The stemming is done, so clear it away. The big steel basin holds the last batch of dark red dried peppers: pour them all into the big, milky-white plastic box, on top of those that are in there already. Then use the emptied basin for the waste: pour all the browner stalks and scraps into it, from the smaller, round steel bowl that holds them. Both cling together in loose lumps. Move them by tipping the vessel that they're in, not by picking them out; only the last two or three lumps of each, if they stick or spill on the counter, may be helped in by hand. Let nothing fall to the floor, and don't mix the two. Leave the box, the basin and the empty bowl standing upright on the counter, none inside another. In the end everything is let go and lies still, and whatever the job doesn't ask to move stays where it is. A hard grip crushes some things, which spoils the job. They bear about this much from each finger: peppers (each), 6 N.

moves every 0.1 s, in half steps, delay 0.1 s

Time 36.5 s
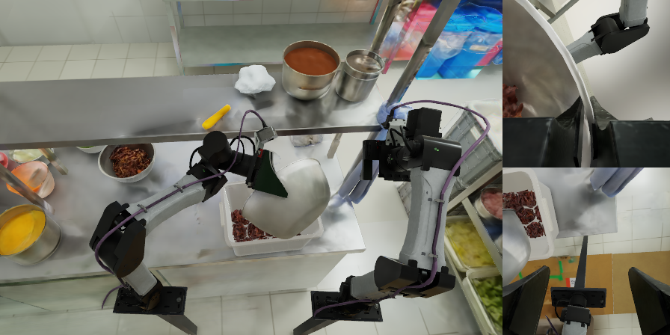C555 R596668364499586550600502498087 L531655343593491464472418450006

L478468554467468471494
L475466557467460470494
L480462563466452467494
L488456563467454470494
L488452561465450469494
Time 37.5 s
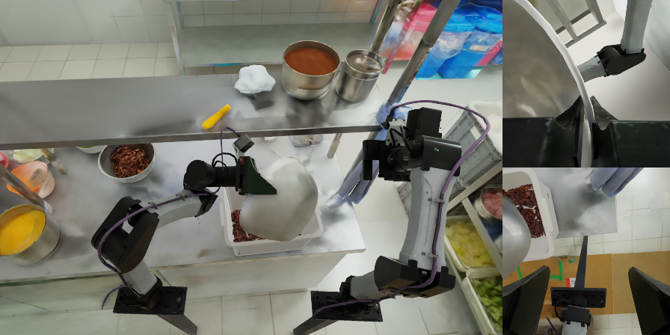C555 R596668364499586550600502498087 L524664351596474492473413459006

L473422536463458462494
L473420534460458459494
L473420528466464461494
L474418519473474465494
L475420514478482469494
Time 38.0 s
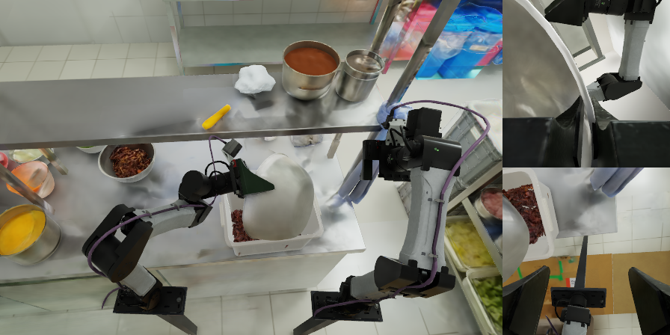C555 R596668364499586550600502498087 L524663355594469511475410463006

L474422511482486470494
L472424511484486470494
L472424509484486470494
L474428509485488473494
L478438510488490476494
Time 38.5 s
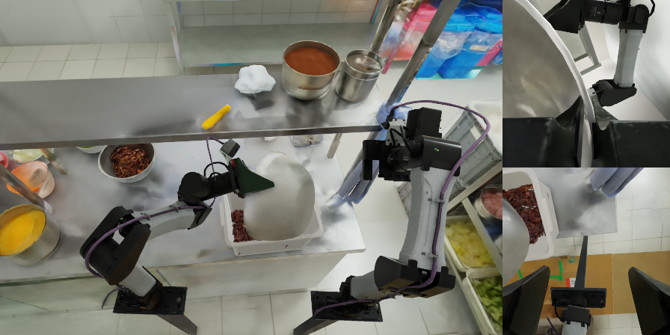C555 R596668364499586550600502498087 L523661355593466514473410465006

L485454514489490480494
L491470518492492485494
L494480515495494488494
L495484509498496491494
L496486505502498492494
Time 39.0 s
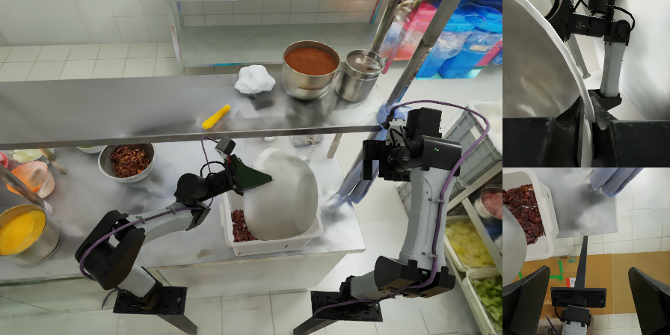C555 R596668364499586550600502498087 L521655356590461520468410470006

L496488501504498495494
L497490497506500495494
L497490497507500496494
L497490495507500496494
L497490495507500496494
L497490495507500496494
L497490495507502496494
L497490495507500496494
L497490495507500496494
L497490495507500496494
L497486482512502510494
L496482472518502524494
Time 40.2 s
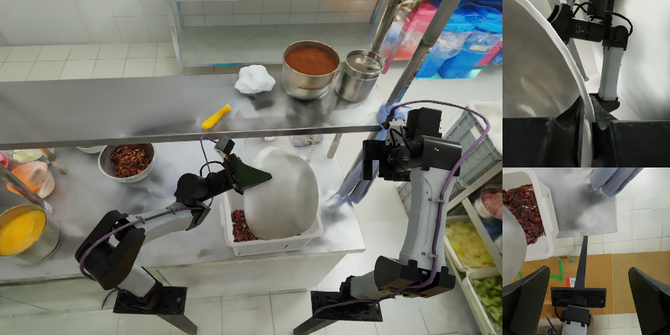C555 R596668364499586550600502498087 L521655357589461522468410470006

L491478460522502538494
L483472445527506543494
L472460433533510543494
L463460433537510544494
L458474438538510547494
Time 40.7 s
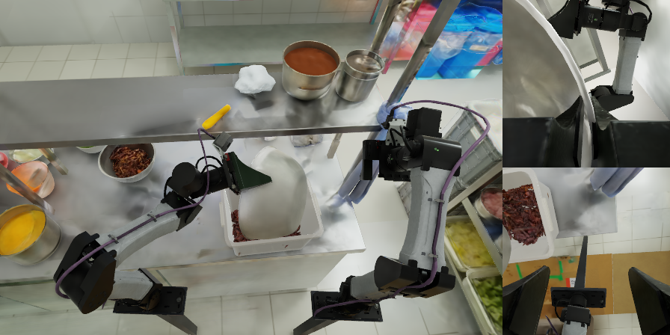C555 R596668364499586550600502498087 L519650351596479521489409461006

L453490438538510549494
L450510437535512552494
L446524434534514554494
L441536431532516553494
L438540428534520554494
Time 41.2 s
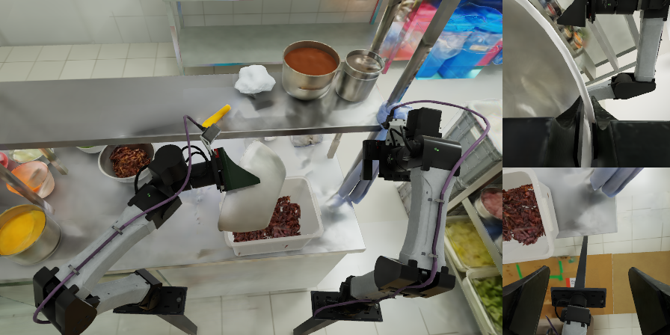C555 R596668364499586550600502498087 L511647347597503525516416448006

L433544428535522552494
L432544432535522550494
L428548439536524548494
L428552446536524548494
L429562452537526546494
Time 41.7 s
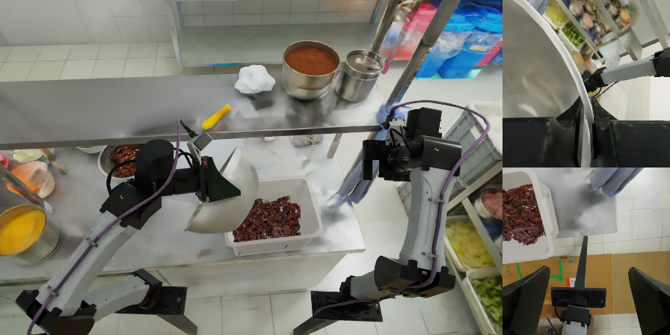C555 R596668364499586550600502498087 L499655344590530530542432440006

L431570457537528546494
L450554456530532534494
L458554465527534529494
L460556474528534527494
L464554479528534525494
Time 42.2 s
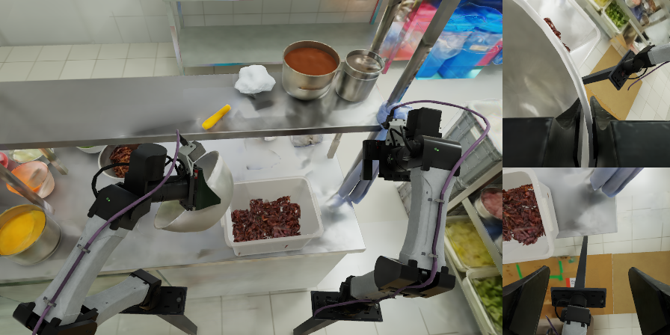C555 R596668364499586550600502498087 L487666345580547536558451435006

L462568487528534527494
L463582491523534528494
L460594495521534529494
L475576484514534523494
L477572487516536523494
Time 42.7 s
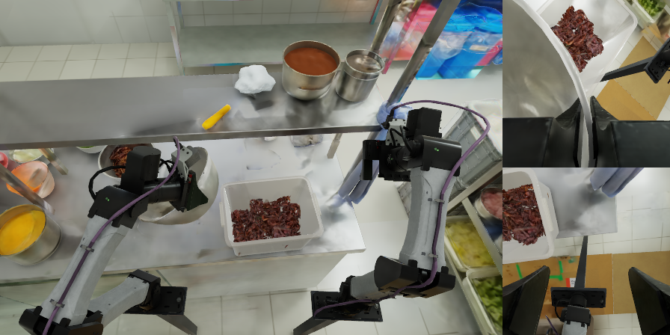C555 R596668364499586550600502498087 L479675350572555542565467431006

L476570495519538522494
L473578507520538523494
L471586514522536525494
L473586521522538525494
L477582529524538524494
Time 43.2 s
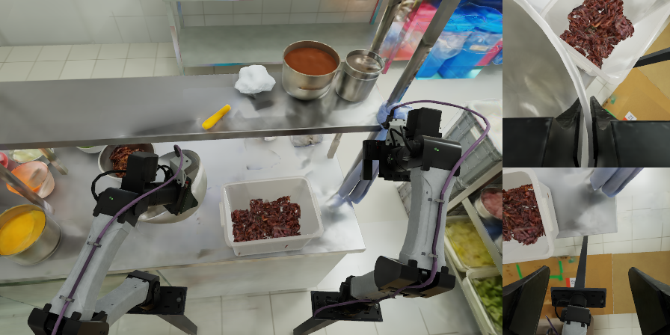C555 R596668364499586550600502498087 L470689354563564544569480430006

L478578539527540522494
L478574546529540523494
L483566545529540523494
L484568547531540524494
L485570550531542524494
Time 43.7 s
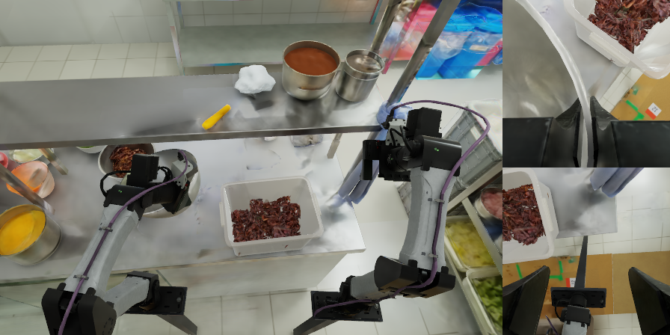C555 R596668364499586550600502498087 L463701361556570545569491428007

L486568548529542521494
L489572551527542522494
L493574552527542522494
L496568551527544522494
L501570552527544522494
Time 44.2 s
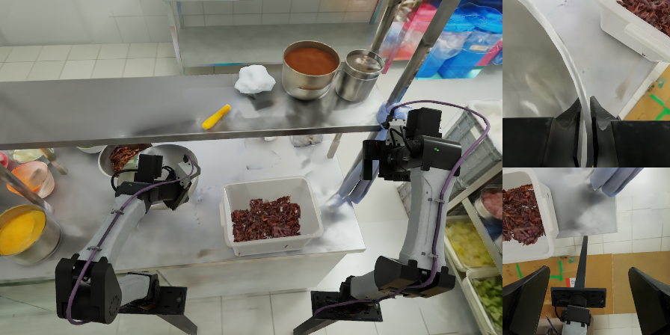C555 R596668364499586550600502498087 L458716372550574545564504423007

L505572556526544524494
L507570554524544524494
L515570556522546523494
L523568557518546524494
L529562557519548522494
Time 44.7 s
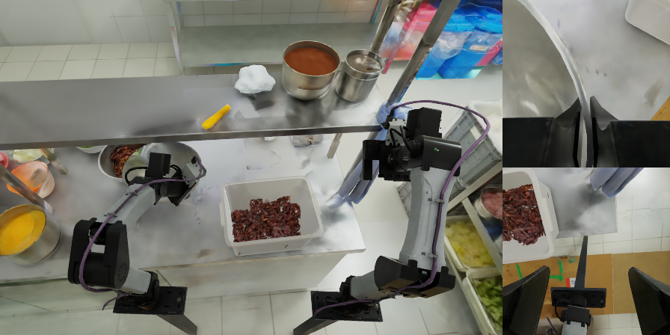C555 R596668364499586550600502498087 L457729381544578544559511420007

L537548565517548520494
L541530581520548518494
L541520593524546519494
L538518599524546519494
L535522594520546518494
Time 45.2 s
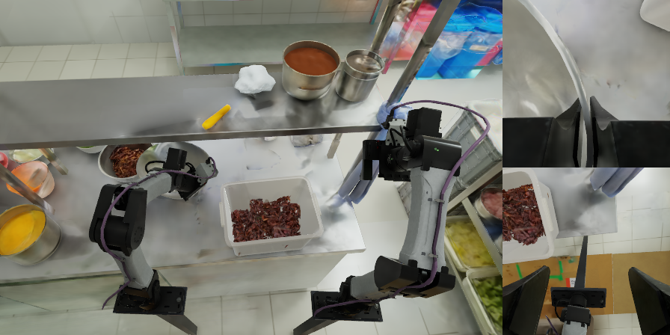C555 R596668364499586550600502498087 L462743394540584537550514414007

L530528582513544518494
L527540571511542520494
L526548560509540519494
L522542540508538517494
L517546526506536514494
